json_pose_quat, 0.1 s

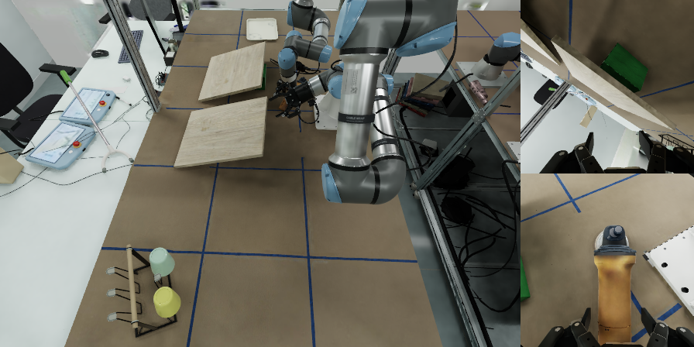R 248 -63 47, -16 -30 -94, -86 52 -2, 83. L 351 242 231, 87 14 -47, -38 80 -46, 75. Camera 374 1121 1000, 3 -57 -82, -100 -3 -1
{"right": {"position": [0.248, -0.063, 0.047], "rotation": [0.146, 0.483, -0.859, 0.093], "gripper": 0.083}, "left": {"position": [0.351, 0.242, 0.231], "rotation": [0.505, -0.299, 0.804, -0.101], "gripper": 0.075}}

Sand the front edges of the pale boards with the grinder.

{"right": {"position": [0.246, -0.067, 0.034], "gripper": 0.077}, "left": {"position": [0.350, 0.242, 0.231]}}
